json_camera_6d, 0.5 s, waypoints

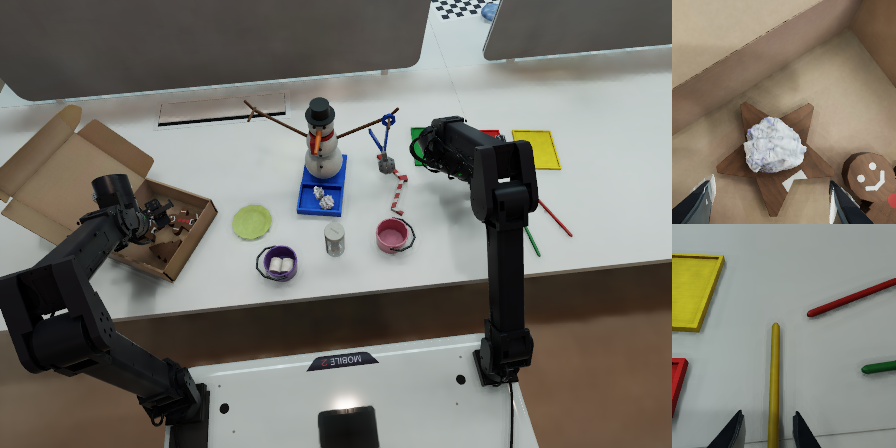R 390 -107 942, 88 23 42, 1 87 -50, 26. L -448 4 889, -31 2 95, 81 -52 28, 58. Camera 824, -2 -49 -87
{"right": {"position": [0.390, -0.107, 0.942], "rotation": [0.483, -0.442, -0.756, 0.012, 0.867, -0.499], "gripper": 0.026}, "left": {"position": [-0.448, 0.004, 0.889], "rotation": [-0.498, -0.854, -0.147, 0.808, -0.519, 0.277], "gripper": 0.058}}

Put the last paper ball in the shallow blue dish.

{"right": {"position": [0.390, -0.107, 0.942], "rotation": [0.484, -0.440, -0.756, 0.011, 0.867, -0.498], "gripper": 0.026}, "left": {"position": [-0.463, -0.001, 0.923], "rotation": [-0.492, -0.856, -0.158, 0.813, -0.517, 0.268], "gripper": 0.058}}
